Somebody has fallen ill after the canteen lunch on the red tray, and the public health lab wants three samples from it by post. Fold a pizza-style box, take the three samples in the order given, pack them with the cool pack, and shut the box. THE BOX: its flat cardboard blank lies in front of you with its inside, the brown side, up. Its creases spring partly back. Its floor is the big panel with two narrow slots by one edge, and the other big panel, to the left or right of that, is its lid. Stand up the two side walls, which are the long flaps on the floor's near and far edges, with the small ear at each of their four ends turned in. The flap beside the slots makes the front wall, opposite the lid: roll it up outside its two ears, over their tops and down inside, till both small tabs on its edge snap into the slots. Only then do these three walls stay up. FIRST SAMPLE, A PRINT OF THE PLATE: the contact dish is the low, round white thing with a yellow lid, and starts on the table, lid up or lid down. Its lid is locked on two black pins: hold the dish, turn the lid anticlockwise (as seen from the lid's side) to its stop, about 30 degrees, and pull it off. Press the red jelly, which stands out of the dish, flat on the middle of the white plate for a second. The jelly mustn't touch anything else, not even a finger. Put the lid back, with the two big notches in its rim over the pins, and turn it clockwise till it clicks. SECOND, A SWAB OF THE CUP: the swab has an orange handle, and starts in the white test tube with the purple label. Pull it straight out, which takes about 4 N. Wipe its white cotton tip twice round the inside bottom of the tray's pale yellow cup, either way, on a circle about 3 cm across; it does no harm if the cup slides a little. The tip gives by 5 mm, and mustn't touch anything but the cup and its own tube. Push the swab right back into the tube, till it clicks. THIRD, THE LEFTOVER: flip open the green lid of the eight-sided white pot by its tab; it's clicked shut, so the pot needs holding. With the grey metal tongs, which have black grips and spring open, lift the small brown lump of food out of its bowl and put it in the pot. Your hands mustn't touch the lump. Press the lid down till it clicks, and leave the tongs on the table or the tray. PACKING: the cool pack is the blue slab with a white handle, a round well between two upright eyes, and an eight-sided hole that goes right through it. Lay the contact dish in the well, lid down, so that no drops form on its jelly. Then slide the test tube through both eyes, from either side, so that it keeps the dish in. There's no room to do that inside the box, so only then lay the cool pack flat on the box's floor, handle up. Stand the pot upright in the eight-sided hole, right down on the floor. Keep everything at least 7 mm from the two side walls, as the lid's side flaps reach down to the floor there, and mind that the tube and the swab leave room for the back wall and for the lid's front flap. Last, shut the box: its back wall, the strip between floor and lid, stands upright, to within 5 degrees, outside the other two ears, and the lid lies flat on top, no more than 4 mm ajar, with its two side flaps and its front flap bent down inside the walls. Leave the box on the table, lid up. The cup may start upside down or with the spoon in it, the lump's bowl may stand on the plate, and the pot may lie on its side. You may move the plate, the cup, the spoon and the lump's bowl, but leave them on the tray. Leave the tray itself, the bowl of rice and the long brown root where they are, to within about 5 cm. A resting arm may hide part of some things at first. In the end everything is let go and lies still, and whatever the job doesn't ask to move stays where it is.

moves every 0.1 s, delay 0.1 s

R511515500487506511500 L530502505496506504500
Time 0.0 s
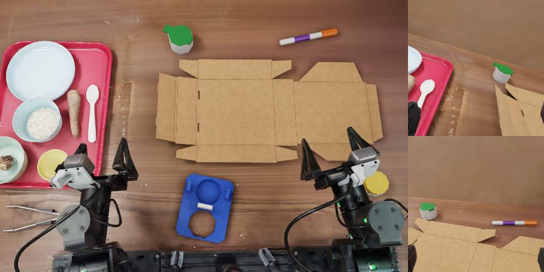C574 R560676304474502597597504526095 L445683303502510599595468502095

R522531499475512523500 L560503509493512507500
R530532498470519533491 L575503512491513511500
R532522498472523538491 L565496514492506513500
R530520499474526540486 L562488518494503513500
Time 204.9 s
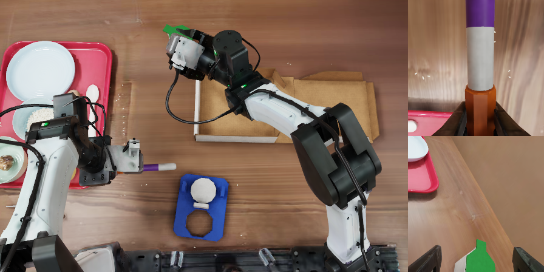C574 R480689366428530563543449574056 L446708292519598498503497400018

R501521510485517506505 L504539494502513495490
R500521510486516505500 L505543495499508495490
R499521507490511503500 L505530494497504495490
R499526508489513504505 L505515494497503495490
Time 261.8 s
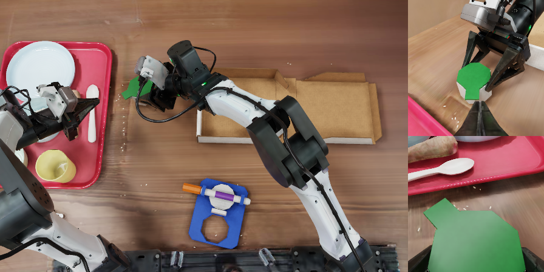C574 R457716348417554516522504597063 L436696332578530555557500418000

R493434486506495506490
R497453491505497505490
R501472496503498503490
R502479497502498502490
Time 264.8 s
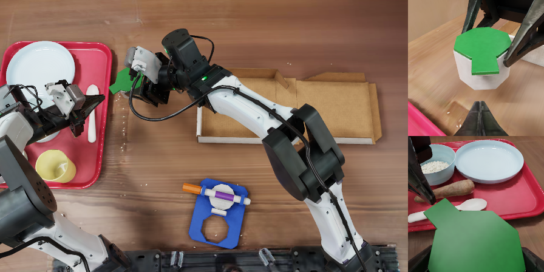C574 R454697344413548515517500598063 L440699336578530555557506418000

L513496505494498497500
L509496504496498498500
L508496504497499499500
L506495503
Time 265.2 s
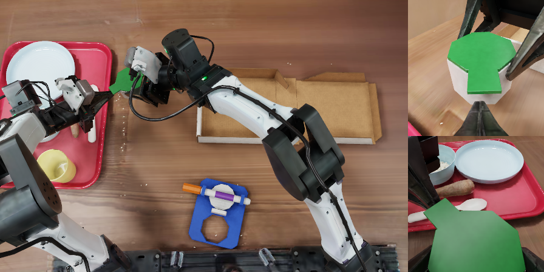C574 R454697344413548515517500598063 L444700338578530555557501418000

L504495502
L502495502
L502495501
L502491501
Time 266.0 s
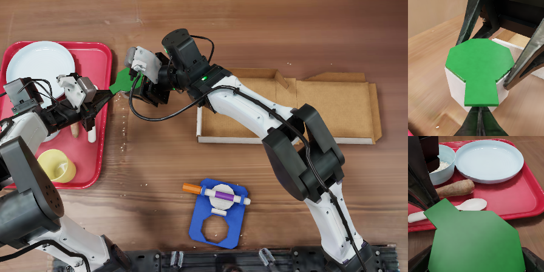C574 R454697344413548515517500599063 L445698338578531555558498418000

L501479504
L501475505503500501500
L502471506504501501500
L504466507505501500500
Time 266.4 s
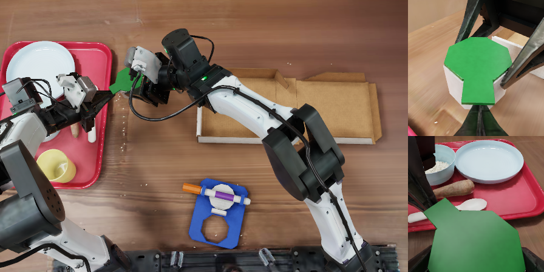C574 R454697344413548515517500598063 L445698338577533555559496419000

L506461509506502500500
L509458512507502499500
L512459513506503499500
L517464516505502499500
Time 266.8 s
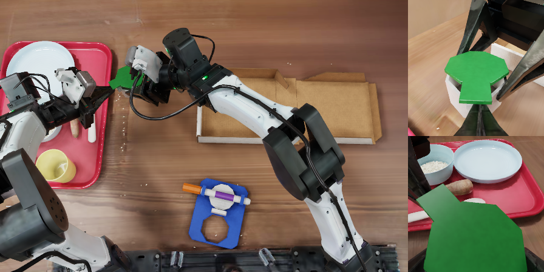C574 R455697345414548515518500598062 L446692338577534555559497419000

L518469518505502500500
R500498500 L515475515504501499500
R498498496 L515476513503501499500
R496498494 L515476512504502499500
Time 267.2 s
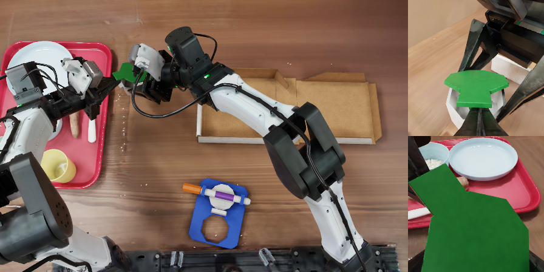C574 R456698347414548517520500598062 L450689342576534555559498419000

R495499492 L516476511504502499500
R494499491500497500490 L515475510505503499500
R494499489500496500490 L515475509506503498500
R493499488500496500490 L516475509507504498500
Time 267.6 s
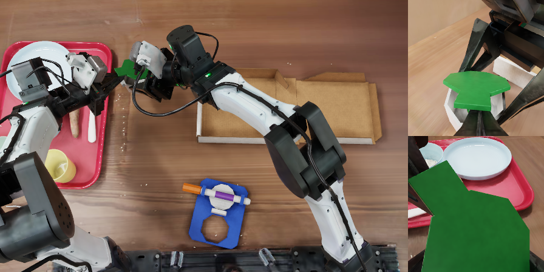C574 R457698348415548519522500598062 L452689344575535556561496421000

R493500487500496500490 L517476509507504498500
R493502485499495500490 L518478507506505498500
R492502483499494500490 L517479506506505498500
R491502481499493500490 L516479504506505498500
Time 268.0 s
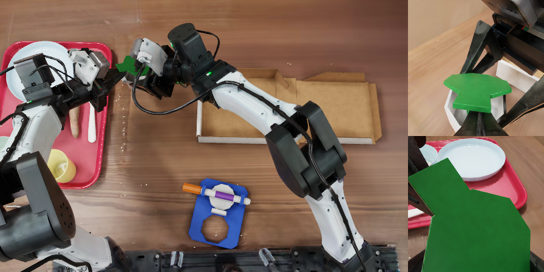C574 R457697350415548522524499597063 L453688347574535557562497421000

R491502481499493500490 L515480503506505498500
R490502480499493500490 L514480502506506499500
R490502480499493500490 L514480502506506499500
R490502480499493500490 L514480502506506499500
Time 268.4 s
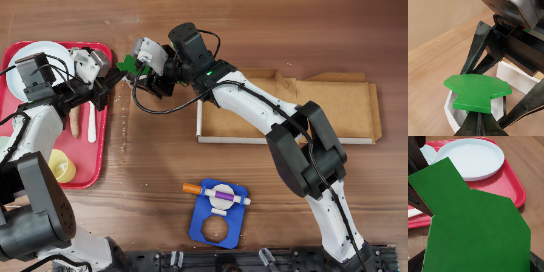C574 R458697350415548522524499597063 L454688347574535557562497422000

R490502480499493500490 L514479502506506499500
R490502480499493500490 L514479502506506499500
R490502480499493500490 L513479502507506498500
R490502480499493500490 L512479502507506498500
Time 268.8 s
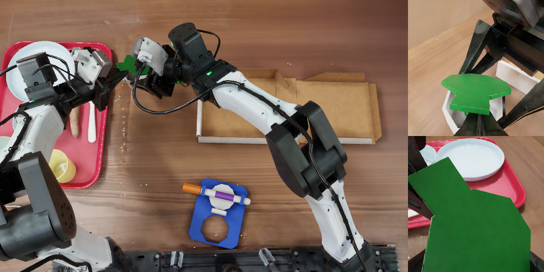C574 R458697350415548522524499597063 L454688347574535557562497422000

R490502480499493500490 L511479502507506498500
R490502480499493500490 L511479502507505498500
R490502480499493500490 L503480496507505498500
R490502480499493500490 L494483490507505498500
R490502480499493500490 L486484485507505498500
R492503483499494500490 L479485483508505499500
R498502490499497500490 L475484485510504501500
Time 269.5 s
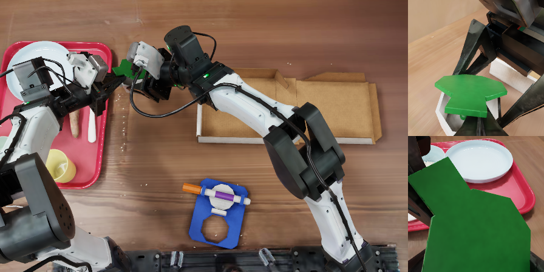C574 R455697346414548518520499598063 L452689343577535554560492421000

R504502499 L474482489512503503500
R508502506 L471482491513502504500
R507499509 L471484491512502504500
R508508502500510500490 L477487496511502504500
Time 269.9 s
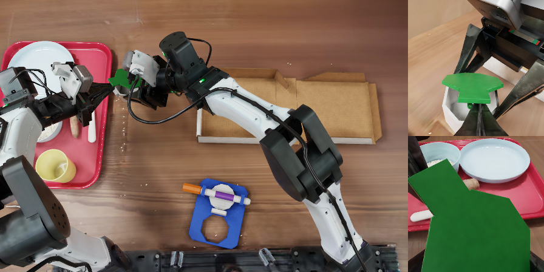C574 R453698342413548513515500599063 L446687336578533553558491419000

R508518493500516500490 L484492502511501504500
R509526489499521499490 L490506502507503504500
R504518488500524500490 L490519498502505504500
R501512496501519502490 L489527497500506505500
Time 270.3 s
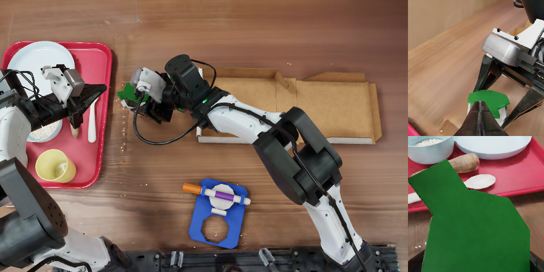C574 R455713336417550523527500596063 L444686334580532551555496417000

R503512506501515502490 L487531498502507507500
R503506513501511502490 L487532498503507508500
R504508512500508501490 L486533498503507509500
R504510510499507500490 L487525499503505508500
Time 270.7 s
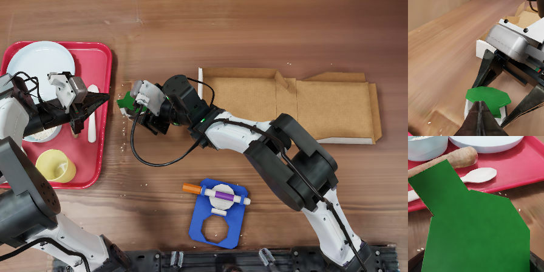C574 R455714335417548530534499594063 L443693333582534545549495413000

R505512508499506499490 L488523498503505508500
R504511508499505499490 L488522498501504507500
R504510508500505500490 L488524497500504506500
R503508508500505500490 L489520498499503505500
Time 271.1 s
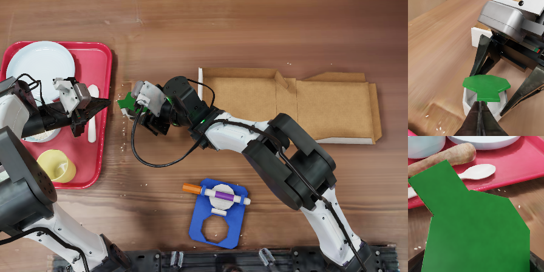C574 R455716335418548530534500594063 L443699332583538541544499410000

R504508508499505500490 L489518498500502505500
R504508508499505500490 L489516499500502504500
R504509508499505500490 L489517498499502503500
R504509508499505499490 L489518498498502503500
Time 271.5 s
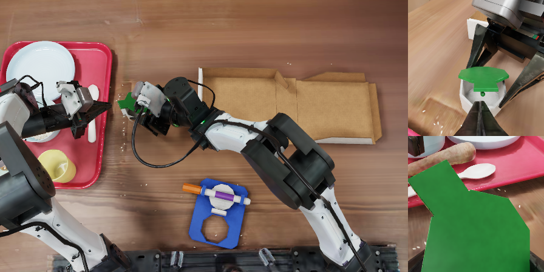C574 R455717335417547531534499594063 L442702331584540538541501409000

R504509508499505499490 L490518498498502504500
R504509509500505499490 L490517498498502504500
R504508509500505499490 L490515498498501503500
R503507509500505500490 L491512499
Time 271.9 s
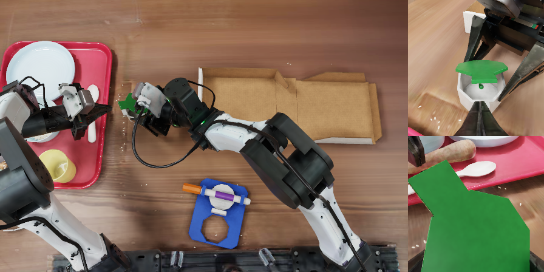C574 R455718335418548530534500594063 L442705331584542536539501408000

R503505509500505500490 L491510499
R503505509500505500490 L491509499
R504505509500505500490 L491508499
R503504507500504500490 L491508499
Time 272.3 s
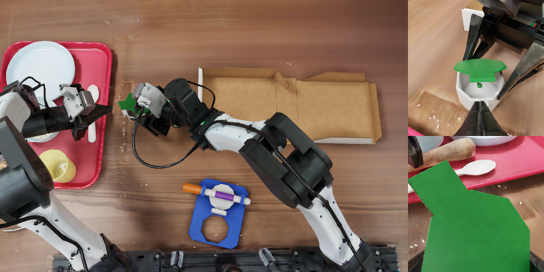C574 R455718336418548531535500594063 L442706331583542535538501408000

R502502504499503500490 L493507499
R501502503499502499516 L496504500
R501502502500501499516 L498502500
R500501501500501500511
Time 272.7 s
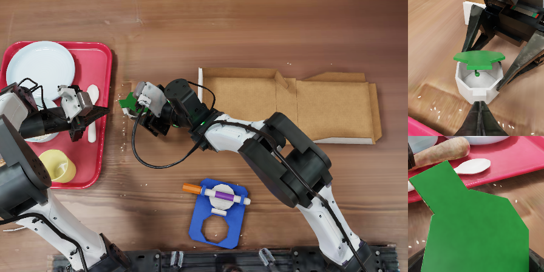C574 R455719336419548533538500593072 L440708330583544535539501408000

hold
hold
hold
hold
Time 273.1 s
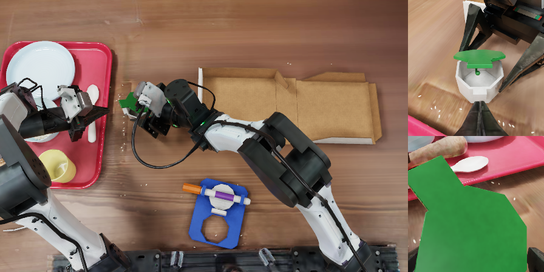C574 R456719337419548534538500592077 L439708330583544535539501408000

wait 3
L504501506
L508503512
L512504517
L515504519
L519505515498501498500
L521506512498500497500
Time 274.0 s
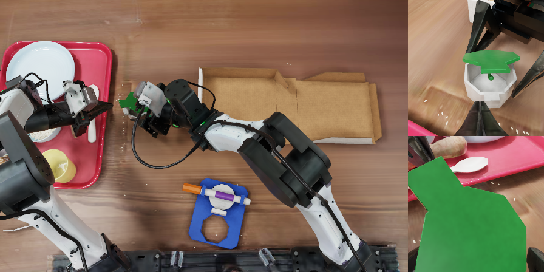C574 R456719337419548534539500592077 L441710335582545535538503408000

L523507510498500497500
L525508507496499496500
L523503500494499495500
L519497496494499494500
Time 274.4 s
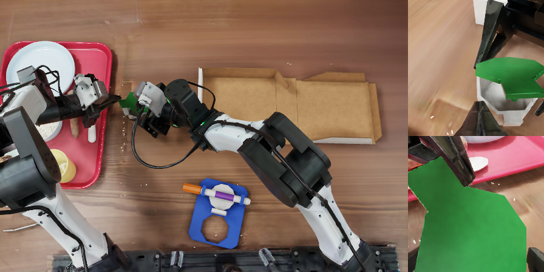C574 R456719337419548534539500592077 L446712340581546536537506407000

L515492496496499495500
L514489498498499496500
L516486499499500497500
L517482499
